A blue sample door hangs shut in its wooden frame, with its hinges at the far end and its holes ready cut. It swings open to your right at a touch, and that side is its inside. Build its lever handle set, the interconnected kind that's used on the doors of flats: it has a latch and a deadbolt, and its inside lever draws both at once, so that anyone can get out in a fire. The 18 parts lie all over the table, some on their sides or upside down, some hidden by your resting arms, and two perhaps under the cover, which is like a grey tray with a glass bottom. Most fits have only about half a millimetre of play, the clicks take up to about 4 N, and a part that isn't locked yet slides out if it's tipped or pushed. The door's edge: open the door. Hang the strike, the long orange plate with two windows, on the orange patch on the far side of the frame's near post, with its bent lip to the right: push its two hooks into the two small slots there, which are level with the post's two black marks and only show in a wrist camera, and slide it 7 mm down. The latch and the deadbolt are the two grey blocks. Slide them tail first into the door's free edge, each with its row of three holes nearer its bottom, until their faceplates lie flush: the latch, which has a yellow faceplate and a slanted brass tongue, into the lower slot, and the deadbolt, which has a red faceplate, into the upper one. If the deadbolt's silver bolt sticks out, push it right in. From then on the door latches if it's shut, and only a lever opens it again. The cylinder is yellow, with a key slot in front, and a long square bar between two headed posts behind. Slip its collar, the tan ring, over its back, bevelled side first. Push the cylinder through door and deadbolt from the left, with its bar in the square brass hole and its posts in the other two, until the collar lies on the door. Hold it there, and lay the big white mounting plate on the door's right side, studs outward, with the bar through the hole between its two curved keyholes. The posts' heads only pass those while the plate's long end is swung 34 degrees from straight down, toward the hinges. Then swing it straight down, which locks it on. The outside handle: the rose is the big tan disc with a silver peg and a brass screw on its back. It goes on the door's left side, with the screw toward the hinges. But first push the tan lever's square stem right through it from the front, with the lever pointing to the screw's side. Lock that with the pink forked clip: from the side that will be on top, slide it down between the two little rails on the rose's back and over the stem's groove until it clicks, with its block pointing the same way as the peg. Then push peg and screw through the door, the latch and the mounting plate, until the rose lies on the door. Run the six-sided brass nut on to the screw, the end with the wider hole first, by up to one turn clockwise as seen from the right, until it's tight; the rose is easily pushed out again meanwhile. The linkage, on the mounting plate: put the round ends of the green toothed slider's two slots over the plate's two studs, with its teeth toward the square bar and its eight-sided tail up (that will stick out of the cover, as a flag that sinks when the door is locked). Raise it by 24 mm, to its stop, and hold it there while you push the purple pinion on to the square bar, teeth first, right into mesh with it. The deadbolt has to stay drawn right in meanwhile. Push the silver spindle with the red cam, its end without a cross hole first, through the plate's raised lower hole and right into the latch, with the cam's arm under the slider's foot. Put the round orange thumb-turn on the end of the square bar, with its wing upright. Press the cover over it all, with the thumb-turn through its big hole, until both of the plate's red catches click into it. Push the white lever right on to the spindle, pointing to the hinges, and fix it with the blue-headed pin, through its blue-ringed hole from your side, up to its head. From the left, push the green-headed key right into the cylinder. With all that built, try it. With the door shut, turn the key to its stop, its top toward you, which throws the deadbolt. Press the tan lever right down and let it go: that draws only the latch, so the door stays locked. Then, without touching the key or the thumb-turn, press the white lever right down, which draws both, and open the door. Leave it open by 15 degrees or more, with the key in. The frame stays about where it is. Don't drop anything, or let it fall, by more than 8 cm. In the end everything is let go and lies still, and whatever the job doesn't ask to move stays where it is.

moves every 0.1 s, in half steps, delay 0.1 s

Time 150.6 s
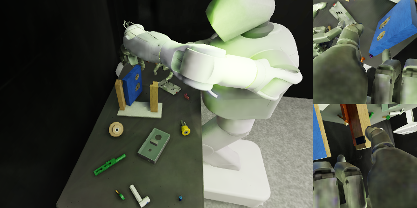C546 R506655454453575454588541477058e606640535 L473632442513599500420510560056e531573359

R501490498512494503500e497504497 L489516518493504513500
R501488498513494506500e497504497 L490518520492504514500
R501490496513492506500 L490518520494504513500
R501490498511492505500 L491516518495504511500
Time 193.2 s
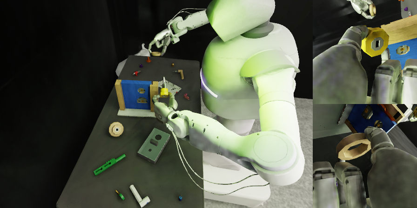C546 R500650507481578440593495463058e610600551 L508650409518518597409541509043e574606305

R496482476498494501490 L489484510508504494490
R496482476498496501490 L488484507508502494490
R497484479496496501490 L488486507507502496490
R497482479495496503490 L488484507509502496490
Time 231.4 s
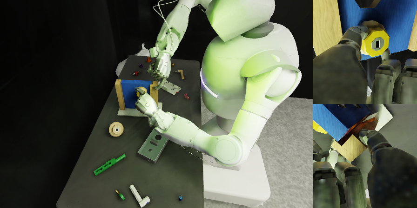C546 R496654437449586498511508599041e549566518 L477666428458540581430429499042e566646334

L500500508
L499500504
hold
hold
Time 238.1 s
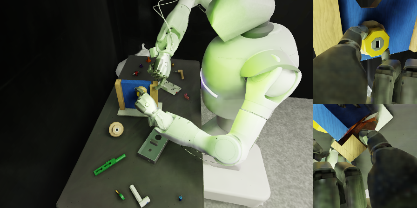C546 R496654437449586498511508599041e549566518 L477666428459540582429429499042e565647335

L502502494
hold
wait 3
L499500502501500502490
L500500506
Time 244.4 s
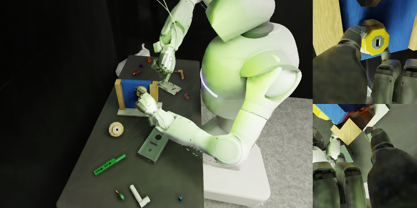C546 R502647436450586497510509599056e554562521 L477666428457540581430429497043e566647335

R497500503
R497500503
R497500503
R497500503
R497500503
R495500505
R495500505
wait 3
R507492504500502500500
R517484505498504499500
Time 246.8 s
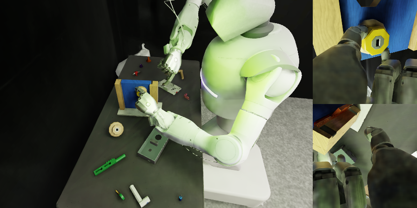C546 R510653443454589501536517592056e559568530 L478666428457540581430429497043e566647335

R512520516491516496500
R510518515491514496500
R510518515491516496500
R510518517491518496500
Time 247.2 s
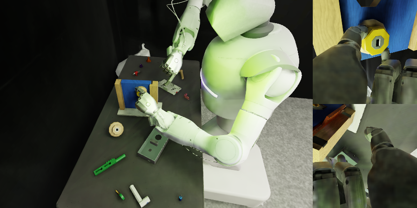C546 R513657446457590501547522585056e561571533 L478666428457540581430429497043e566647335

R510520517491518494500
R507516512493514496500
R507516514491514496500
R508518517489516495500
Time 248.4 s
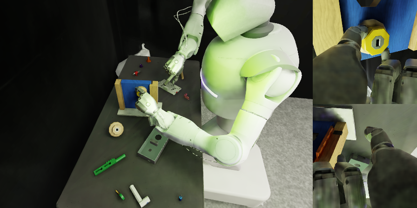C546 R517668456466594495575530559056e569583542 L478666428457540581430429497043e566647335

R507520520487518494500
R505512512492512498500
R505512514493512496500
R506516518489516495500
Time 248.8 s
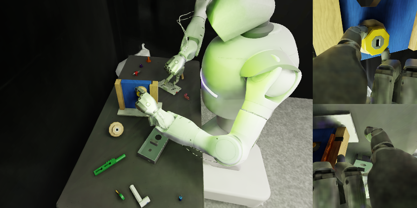C546 R518671459468594492582532548056e573588545 L478666428457540581430429497043e566647335

R505520520487520494500
R503512511493512496500
R503512513493512496500e518520509
R504516518489518495500e526526511
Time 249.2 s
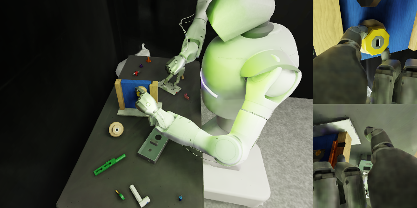C546 R519674462470595489587532538056e576590546 L478666428457540581430429497043e566647335

R505520520487520493500
R505520520486520492500
R505520522485520494500
R505520522487518494500
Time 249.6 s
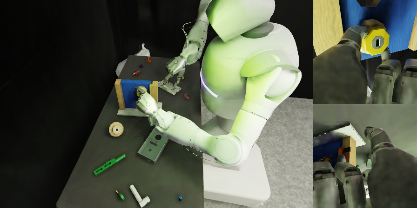C546 R520678466472595483593531520056e581594548 L478666428457540581430429497043e566647335

R503518519487520493500
R503518519487520493500
R503518519487518493500e519516505
R501518521487520493500e519516505
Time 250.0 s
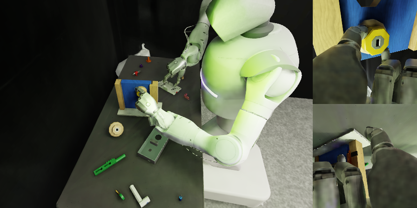C546 R521682470474594478596527504056e583596549 L478666428457540581430429497043e566647335

R502520523486520492500
R501516519487518494500
R501516519487518494500
R501516519487518493500
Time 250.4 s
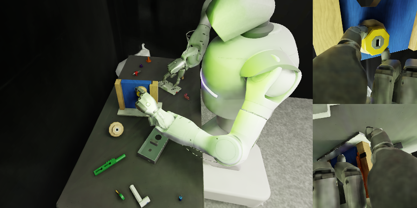C546 R521685475475593472597522488056e586599550 L478666428457540581430429497043e566647335

R502514517487516493500
R499510512491510496500
R499510510493510496500
R499510512493512496500
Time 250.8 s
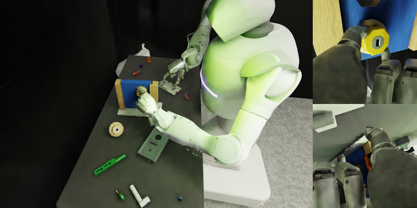C546 R521688478476591467596517476056e587599550 L478666428457540581430429497043e566647335

R499510512493512496500
R499508510491510496500
R502508509493510496500
R500504506496506499500
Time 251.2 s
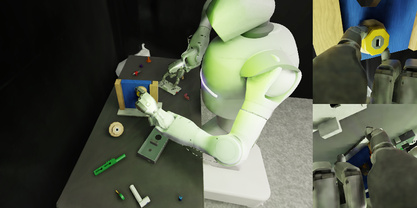C546 R521690480476590464594512468056e587600550 L478666428457540581430429497043e566647335

R500504506496506499500
R500506508495506497500
R500506508495506497500
R498506506496506499500
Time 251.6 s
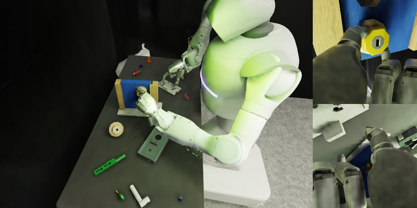C546 R521691482476589462593509463056e587600550 L478666428457540581430429497043e566647335

R498506506496506499500
R500504506495506497500e508506502
R501504504495506497500
R500506506497506497500
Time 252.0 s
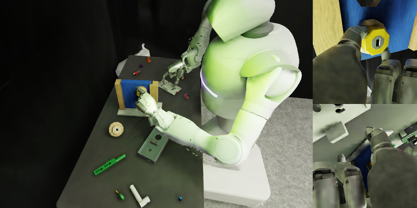C546 R521692483475588460591507459056e588601550 L478666428457540581430429497043e566647335

R499502504
R499502502498504499500
R501504504496504499500
R500506506497504497500
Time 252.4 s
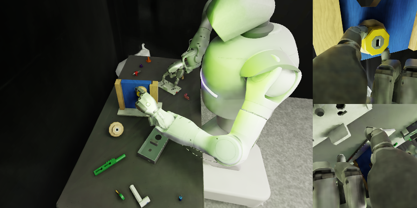C546 R521693484475588459590505456056e588601550 L478666428457540581430429497043e566647335

R498506506497506497500
R498504506494506498500
hold
hold
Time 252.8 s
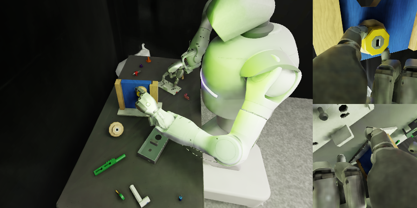C546 R521694485475587457588502453056e588601550 L478666428457540581430429497043e566647335

hold
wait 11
R501494502504498493500
R502486507506496487500
R502476509508494484500
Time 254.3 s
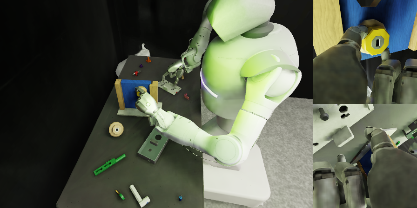C546 R521693485479588458589499454056e590601550 L478666428457540581430429497043e566647335

R501474511510494480500
R500482508506496487500
R500480508506494487500
R504476509510492480500
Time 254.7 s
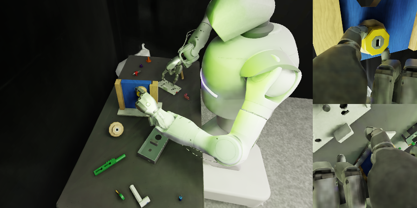C546 R521689487491592462590491457056e594598551 L478666428457540581430429497043e566647335

R501476511509494482500
R501476511509494482500
R501474511510492480500
R500476508509494482500
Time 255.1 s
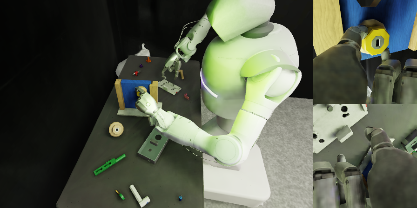C546 R522684489505595468590482460056e596597552 L478666428457540581430429497043e566647335

R500476508509494482500
R502474509510492480500
R501476511508492484500
R501476511508492484500
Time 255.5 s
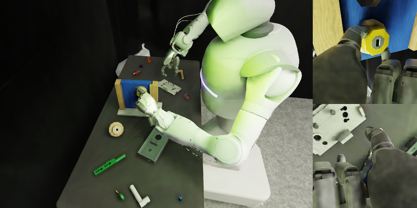C546 R523679491522594475588470464056e594595551 L478666428457540581430429497043e566647335

R501474511510494480500
R500482506508496486500
R501486504507496489500
R500484506506494487500
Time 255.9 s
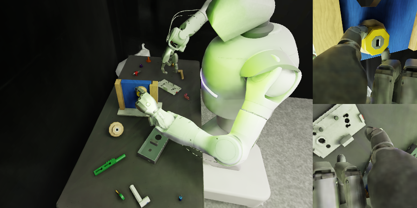C546 R523674493535592482585461465056e590594551 L478666428457540581430429497043e566647335

R499488504504496493500
hold
hold
hold
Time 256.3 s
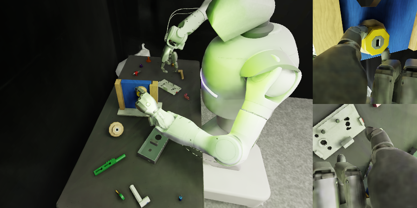C546 R523672494539591485584458466056e589593550 L478666428457540581430429497043e566647335

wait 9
R500488500
R500476500
R499484502
R500482500
R500476500
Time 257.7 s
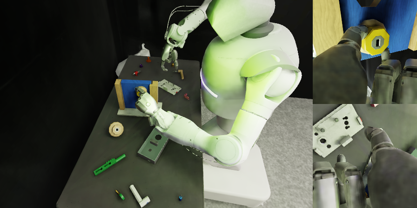C546 R523669494539591485584458466056e589592550 L478666428457540581430429497043e566647335

R496470501
R500474500
R500472500
R498470499
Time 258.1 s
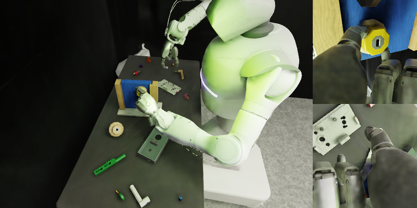C546 R523664494539591485584458466056e590587550 L478666428457540581430429497043e566647335

R498478499
R498490501
hold
hold
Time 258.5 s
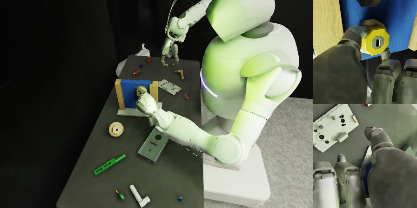C546 R523660494539591485584458466056e590584550 L478666428457540581430429497043e566647335

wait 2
R501500498e498500499
R499502498e496500499
R497506497502498501500e492502498
R495510495503496503500e490502499
R492512492503496505500e488504499
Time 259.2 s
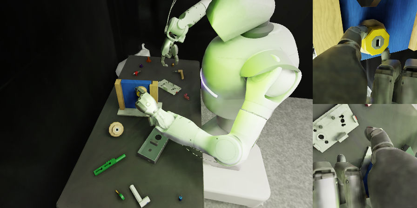C546 R523661493539591486585459466056e589585550 L478666428457540581430429497043e566647335

R491514487503494505500e484506498
R491516485503492505500e482508497
R491518481502492507500e480510497
R488520476502492507500e476514496
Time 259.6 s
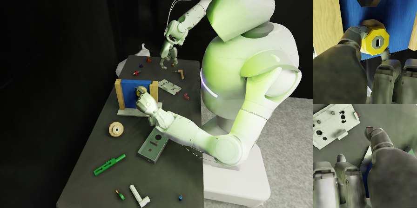C546 R521663491536593489587462469056e586586549 L478666428457540581430429497043e566647335

R489522470500490508500e474518495
R489526464500490508500e474522495
R490526458497490510500e473526493
R492526452496490509500e475532493
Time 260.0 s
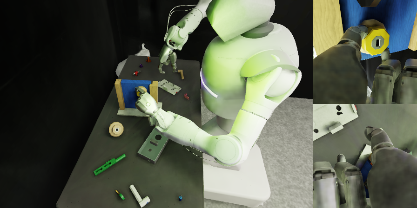C546 R518668484530595492592469476056e580590548 L478666428457540581430429497043e566647335

R492524446493490511500e475538491
R493526442491490512500e477542492
R496524439489492511500e482546491
R497520435487494511500e484552490
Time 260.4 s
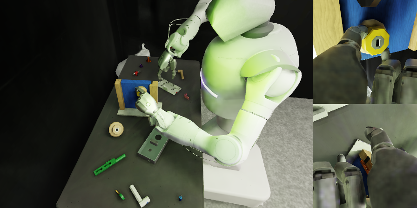C546 R516673474523597489595475483056e576597547 L478666428457540581430429497043e566647335

R497518433484494512500e490558489
R498516435482496512500e497560489
R498514437480500511500e504562486
R497510441479504511500e512566487
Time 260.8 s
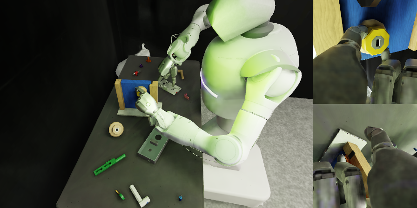C546 R515676458514596477598483490056e574610544 L478666428457540581430429497043e566647335

R497508450479508511500e520566487
R497506458479510511500e528564487
R494504467479514509500e535562484
R494504478479518509500e541560484
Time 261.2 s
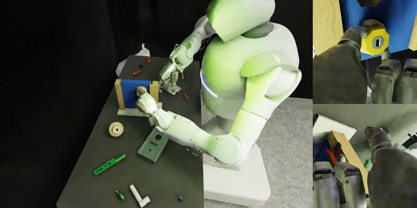C546 R514677448504592462599490486056e579624541 L478666428457540581430429497043e566647335

R492506492481520509500e550554484
R493510504483522508500e556550484
R492512516486524507500e560544483
R493514527488526505500e562538483
